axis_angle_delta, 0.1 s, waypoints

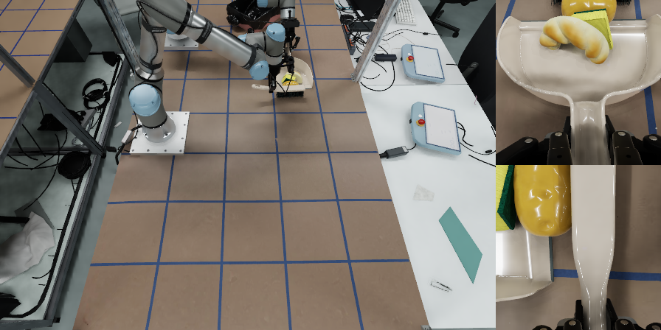R 535 -141 62, 1 -1 -100, 7 -100 1, 22. L 637 110 68, 5 -56 -83, -100 -8 0, 30. Camera 420 -1092 1007, 0 48 -88, 100 0 -1

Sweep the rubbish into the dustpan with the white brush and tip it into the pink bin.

right position: -0.2 1.7 0.2; rotation: 0.70 0.55 -0.46 0.2; gripper: 0.0
left position: 0.0 0.0 0.0; gripper: 0.0
